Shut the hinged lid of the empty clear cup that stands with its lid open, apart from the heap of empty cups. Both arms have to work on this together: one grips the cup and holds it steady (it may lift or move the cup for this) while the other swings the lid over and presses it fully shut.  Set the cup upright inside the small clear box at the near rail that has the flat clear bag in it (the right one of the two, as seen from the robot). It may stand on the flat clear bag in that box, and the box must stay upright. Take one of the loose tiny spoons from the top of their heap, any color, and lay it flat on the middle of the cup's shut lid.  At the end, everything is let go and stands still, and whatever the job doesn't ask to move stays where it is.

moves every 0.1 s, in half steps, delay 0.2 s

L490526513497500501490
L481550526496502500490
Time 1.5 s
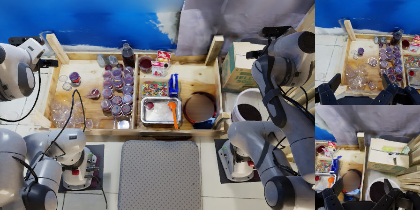C567 R611729407498588547600500505089e603683256 L372728393497588547600501505089e398682246

L473572540493502500492
L473562535493504500500
L469566538490504501500
L466568543490504501500
L463576548490504501500
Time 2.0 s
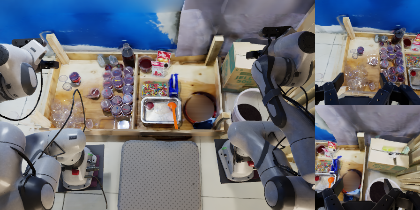C567 R611729407498588547600500505089e603683256 L370736397498589545600500505079e397678250

L471560539492504502500
L470564540492506502500
L469566542492506502500
L465574549492506502500
L474556541492506502500
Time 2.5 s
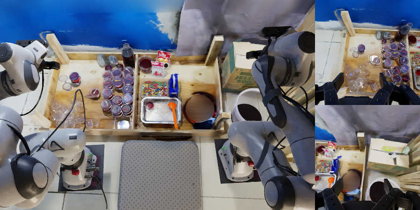C567 R611729407498588547600500505089e603683256 L365749403499591541600500504079e395668262

L474560545490506501500
L474562550490506501500
L468570556490506501500
L475556548493506500500
L473560551493506500500
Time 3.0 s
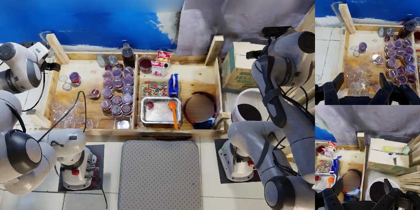C567 R611729407498588547600500505089e603683256 L360762409499593536600500502079e391661278

L473564556493506500500
L471572559491506499500
L477558549493506500500
L475562552493504500500
L473566556493504500500
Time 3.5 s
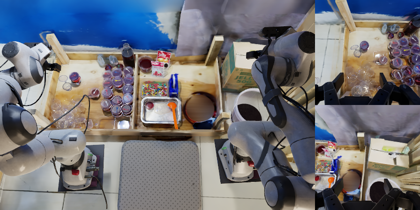C567 R611729407498588547600500505089e603683256 L356773414499595532600500500079e387657293

L469574558491506499500
L474560550493504500500
L472564553493504500500
L470568557493506500500
L468576560492506502500
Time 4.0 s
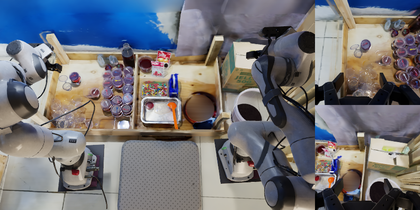C567 R611729407498588547600500505089e603683256 L352785421501596527600500499079e385656314

L471560550494504503500
L470566552494504503500
L469570554494506503500
L466578559492506502500
L474562550495506501500
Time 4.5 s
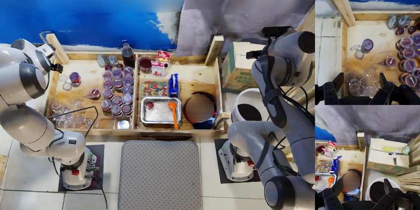C567 R611729407498588547600500505089e603683256 L347797427501597523600499497079e385660331

L475568552495504501500
L470572552495504501500
L466580555493504500500
L467592553493504500500
L471600550493504500500
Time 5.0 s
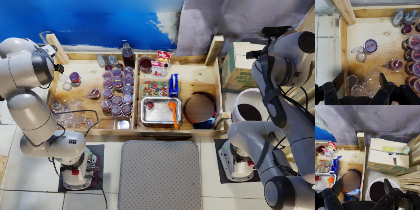C567 R611729407498588547600500505089e603683256 L343809433501598518600500495079e385667347

L476602546494506499500
L480604539496504500500
L483606534496504500500
L488600530
L490576526
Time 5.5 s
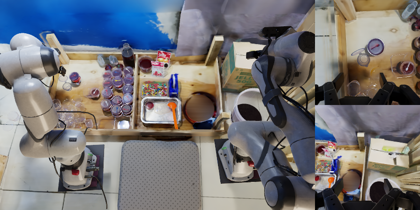C567 R611729407498588547600500505089e603683256 L340827438500599512600500494079e383678362

L492564526
L494554522
L495546520501502498500
L496542519
L496536519
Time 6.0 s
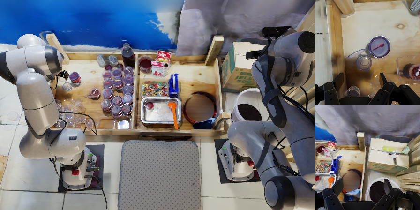C567 R611729407498588547600500505089e603683256 L339839439500599510600501493079e380686369

L496530519
L497528517
L497524517
L498524515
L498524515
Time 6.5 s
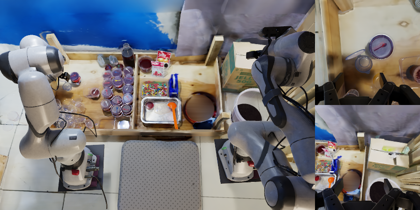C567 R611729407498588547600500505089e603683256 L339845439500600509600501493079e379691372

L498518515
L498512515
L498506515
L498504515
L498502511
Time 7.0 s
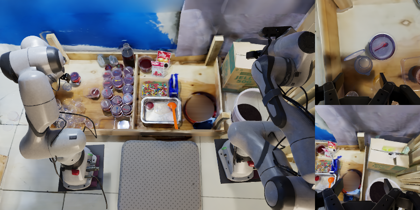C567 R611729407498588547600500505089e603683256 L339847439500600509600500493079e378693374

L499502506
hold
hold
hold
hold
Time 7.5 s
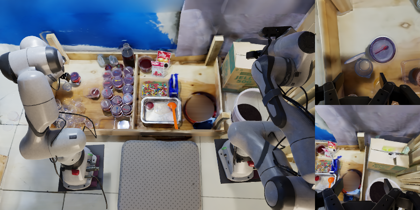C567 R611729407498588547600500505089e603683256 L338848441501599511600500492079e377694374

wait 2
L500530496
L500556493
L500568493498498499500
L496574495
L495566501
L494556506
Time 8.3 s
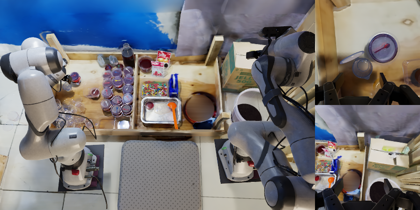C567 R611729407498588547600500505089e603683256 L339855439501599510600499493079e375698376

L496540507
L498532508
L498526508
L499522506
L497522505
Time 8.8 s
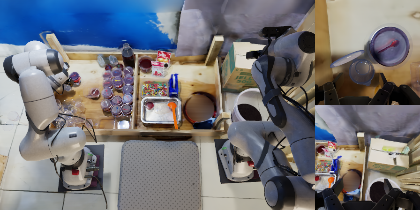C567 R611729407498588547600500505089e603683256 L339864439501600510600499493079e373705379

L498522503
L498522503
L498520503
L498514503
L498508503
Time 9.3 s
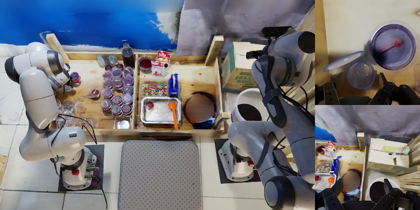C567 R611729407498588547600500505089e603683256 L339867439501599510600499493079e372708380

L500502504
L500500504
hold
hold
hold
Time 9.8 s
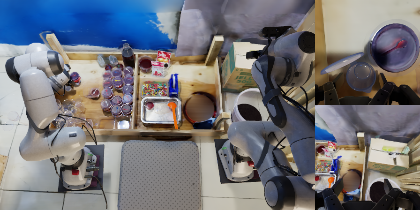C567 R611729407498588547600500505089e603683256 L339868440501599510600499493079e372709380

hold
L500500500500498500460
L500500500500498500460
L500500500500500500460
L500500500500500500460
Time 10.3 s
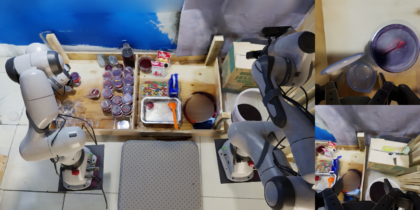C567 R611729407498588547600500505089e603683256 L338868440501599510600499494065e371709380

L500500500500500500460
L500500500500500500460
L500500500500500500460
hold
hold
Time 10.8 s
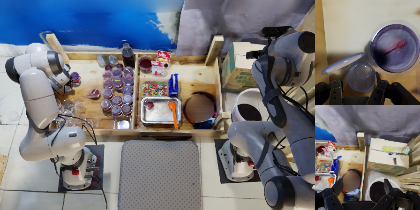C567 R611729407498588547600500505089e604681258 L338868440501599510600499494060e372709380

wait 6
L500498500
L500496500
R485514522498490499500 L500478500
R472528544498480499500 L500460500
R458542566497472498500 L500442500
R462538561497474501500 L500444496
R461542568496472500500 L502428488
R460540574497470501500 L506416478496498500490
R455538583497466501500 L508404474494496499490
R463528569496472502500 L511416472492498498490
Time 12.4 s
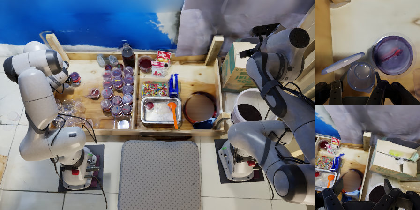C567 R604737416493589545598498520089e608674267 L337861443500599514600501494060e372704378

R461530572496472502500 L517410471492496498490
R461532577497470501500 L518404469492494498490
R454536584497466501500 L518394469492492498490
R464530571497474501500 L518410469492494498490
R461534572499472502500 L523408467492492498490
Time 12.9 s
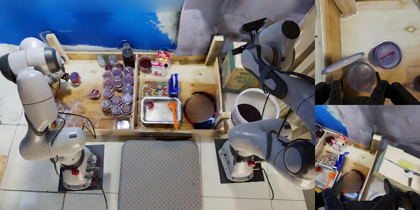C567 R597744427485590541593498537089e613664283 L336848444500599514600501495060e375695374

R455536574499470502500 L528408463490490497490
R450540575500468504500 L533404463490488497490
R441544575500466504500 L547404462492484498490
R437548574501464505500 L560408460493480496490
R439544566501466505500 L564420456493480496490
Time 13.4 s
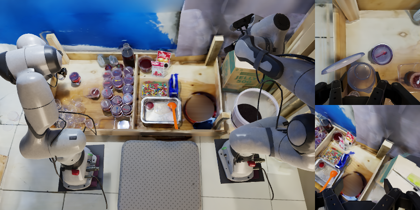C567 R588751437477591535585501553089e615659300 L338834444499599513600501499060e381685368

R436544560502466508500 L578432452493476496490
R432544553506466510500 L589440450493472496490
R436540547506470510500 L589450450493472496490
R435540537507470511500 L596458449493470496490
R434538531509472512500 L598462450495468497490
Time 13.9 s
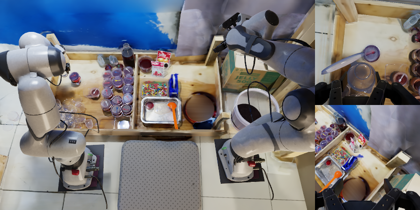C567 R575761444464589529571506570089e613656317 L350824442498599513599500512060e389677362

R430538526511472513500 L601464449495466497490
R452526523508480509500 L574470455497474498490
R449526517510480510500 L573470457497474498490
R441526510511478513500 L575470458496472500490
R426530504512476519500 L585468456497468501490
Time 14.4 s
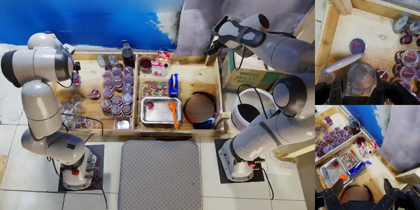C567 R563768446453585525559509580089e608656327 L366820438497599511596499528060e397672356

R447522504508482514500 L570472462498476499490
R441524498508480514500 L573472461498476499490
R434524494508478518500 L574472459498472499490
R419528488509474524500 L582470457498468499490
R441522494508480518500 L568474463498476499490
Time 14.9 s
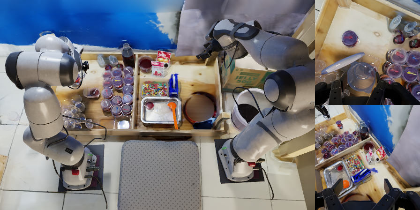C567 R551773444442578522548511587089e603657333 L379818436495599510591500541060e403670352

R438526495509480517500 L571474460498476496490
R432526493510480519500 L574474459497472498490
R419528488509476524500 L583472455497468498490
R438522495509482517500 L568474458497476498490
R436526495509482517500 L572474456495476497490
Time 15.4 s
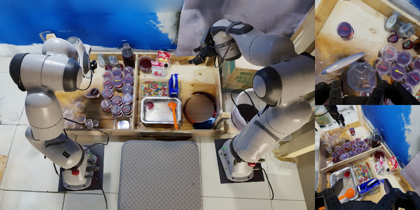C567 R538779439429569516535514593089e595658338 L393815434493599511584500554060e409668347

R426528492511480520500 L572474454495472497490
R414530485511476525500 L582472453495468497490
R435528493509482517500 L566476457495476497490
R437530494509482517500 L569476456495476497490
R430528494510480522500 L570476455495472497490
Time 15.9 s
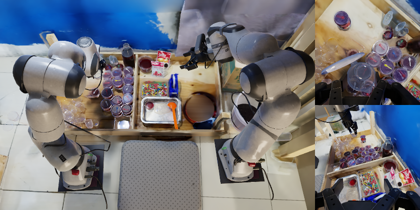C567 R526784435420559509521514597089e587661345 L408813432492599511576499565060e413667342

R418530490513478526500 L580472453495468497490
R439526497510484519500 L562476460494476499490
R439530497510482519500 L564474461494476499490
R431528495510480522500 L567474464494474499490
R422530492512478528500 L578470464494470499490
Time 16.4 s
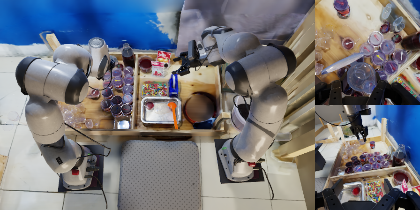C567 R514789431414550502509513599089e578666351 L421811428492599510567498574060e415666339

R439526497509484521500 L562474469496476500490
R437530496509484521500 L564474470495476501490
R431530495509482524500 L565474468495474501490
R420530491511480529500 L574472467495470501490
R437524496508484523500 L557474473495476501490
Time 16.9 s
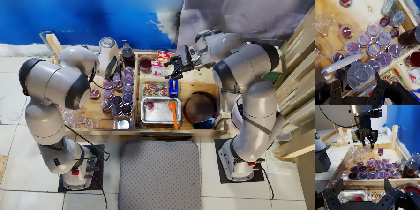C567 R501795426408539491495509599089e570674359 L436808425492599508556498583060e418665335

R435528497508484523500 L560476472496476502490
R430528494509482524500 L564476472496474502490
R423526493512480528500 L570476471495472504490
R437522496509484524500 L557480473495476504490
R460516505506492517500 L551484476495478504490
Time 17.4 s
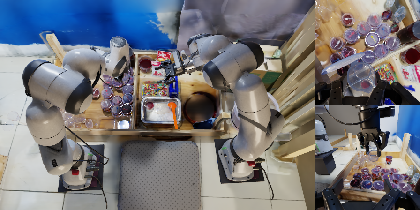C567 R488801422406527481481504598089e563683366 L449805422492599507544497590060e421665333

R479504513505498512500 L540488482497480505490
R491492516504500509500e492516507 L535490483497482505490
R496486516504500509500e492508502 L531492483496482507490
R498486512505502507500 L526494483494484506490
R498490511504502505500 L521494484494486506490
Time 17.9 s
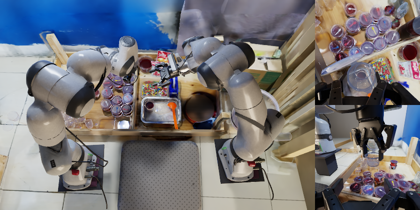C567 R483804421405523477477502597089e560690370 L459803420492600506536497593060e423666331

R497496505 L517494487497488505490
R496498500 L517494487497488505490
R497500498 L518494485495488504490
L516494484495488504490
L511496485495490504490
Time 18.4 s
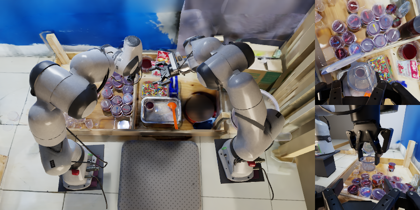C567 R483803422405521478478500597089e560690370 L463802420492600505532498595060e425666331

L506496485495490504490
L502498485495492504490
L501498487495492504490
L501498487495492504490
L501498487496492502490
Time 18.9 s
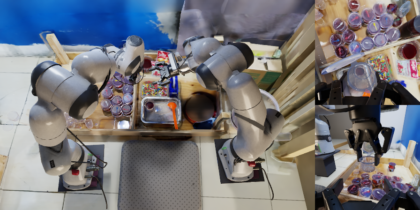C567 R483803422405521478478500597089e559690369 L464802420491599505530498595060e426667331

L502498489498494503490
L500498493
L497498498
L495498501
L495498501
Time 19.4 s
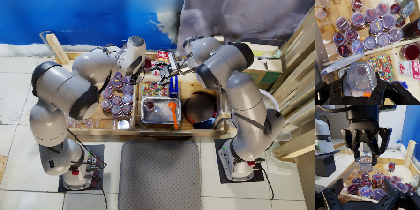C567 R483803422405521478478500597089e559690369 L465802418490599503527500596060e426667331

L496500502
hold
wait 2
R470502496499498502492
R440504491499498502492
R432506491500498500493
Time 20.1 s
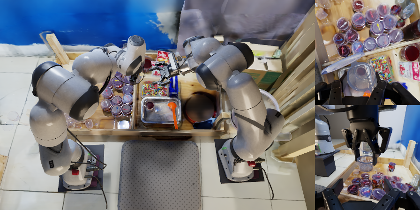C567 R483803422405521478477500597088e559690369 L465802418489599503527500596060e426667331

R424514488
R430520490
R438522495
R456518500499502495500
R464516502497502494500
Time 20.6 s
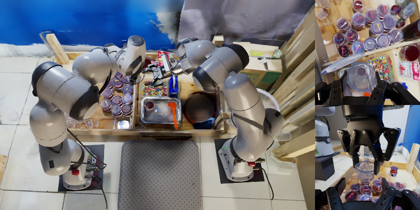C567 R471803419405519476475498597081e555692368 L465802418489599503527500596060e426667331

R469514505497502494500
R470514504497502494500
R470514504497502494500
R471514502497504494500
R471514502497504494500e477510487
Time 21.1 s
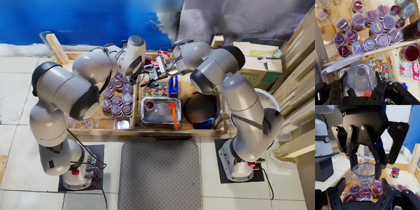C567 R466804418405519476475498597081e553694368 L464802418489599503527500596060e426667331

R474514501497504494500e477510487
R477514500497502494500
R485512503497502494500
R492510507497502494500
R496508511497502494500
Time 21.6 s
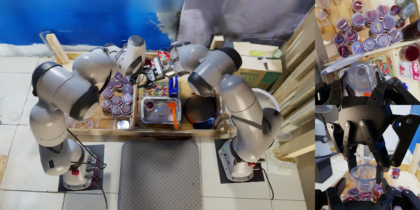C567 R462805417405518476475498597081e551696367 L464802418489599503527500596060e426667331

R497508510497502494500
R497506510497502494500
R495506504499502495500
R496506502
R497504501
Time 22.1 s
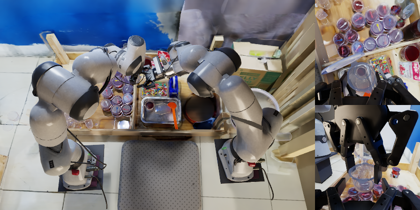C567 R462806418405520476476499597081e550696367 L464802418489599503527500596060e426667331

hold
hold
hold
hold
R500500500500500500460
R501500498500500500460
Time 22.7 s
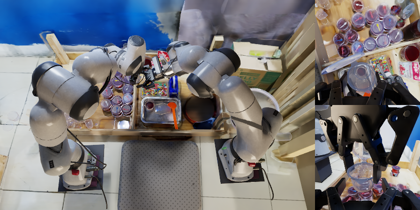C567 R461806418405521477476500597081e550696366 L464802418489599503527500596060e426667331

R501498498500500500460
R501498498500500500460
R501498498500500500460
R500498500500500500460
R500498500500500500460
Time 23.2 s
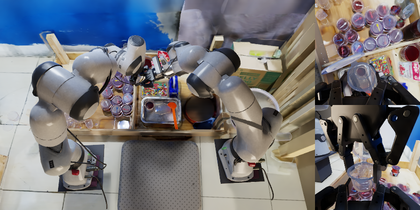C567 R461806418405521477476500597050e550696366 L464802418489599503527500596060e426667331

R501498498500500500460
R500498500500500500460
hold
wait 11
L501498498498500499529
L501498498498500499529
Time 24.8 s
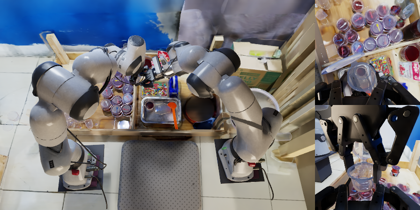C567 R461807418405521477476500597049e550696366 L464802418489599503527500596060e426667331

L498490499500486496529
L497484498500470493521
L494476499499458490511
L489470498500452488500
L486468497500448488500
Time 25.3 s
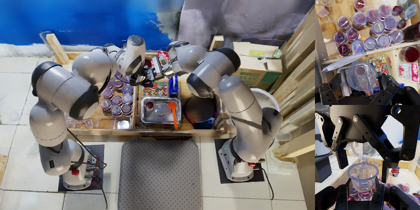C567 R461806418405521477476500597049e550696366 L465801418491600503518499598089e425666331

L484468491497446489500
L479468484497448489500
L477468480496450491500
L454468471495464493500
L440468468496476495500
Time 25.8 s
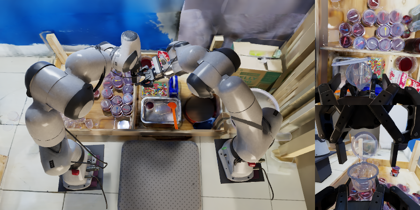C567 R461806418405521477476500597049e550696366 L463796420497600502487497599088e420664330

L435472465495484497500
L438474464497490498500
L446478465497494498500
L452482468
L459484472
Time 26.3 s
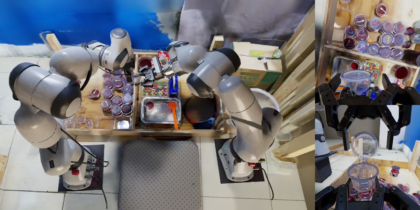C567 R461806418405521477476500597049e550696366 L454792418500600501477499597088e412661328

L464488475
L469490478
L470492480
L469492482
L469492482
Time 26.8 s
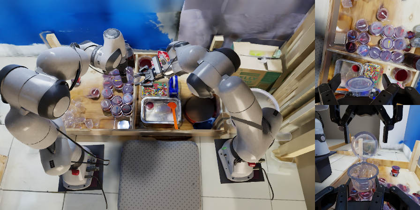C567 R461806418405521477476500597049e550696366 L449790416500600501477499597088e405659326

L475494483
L479494484
L485496487
L486498488
L486500488
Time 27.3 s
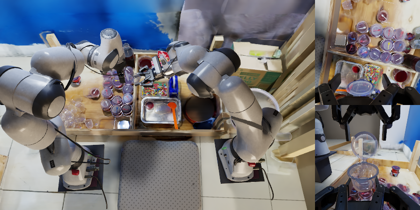C567 R461806418405521477476500597049e550696366 L447789415501600501477499597088e402658325

L486500488
L488498489
L494498490
L498496492
L501498494
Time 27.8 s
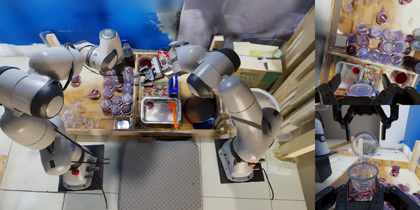C567 R461806418405521477476500597049e550696366 L445789414500600501476499597088e401658325

L504500498
hold
hold
hold
hold
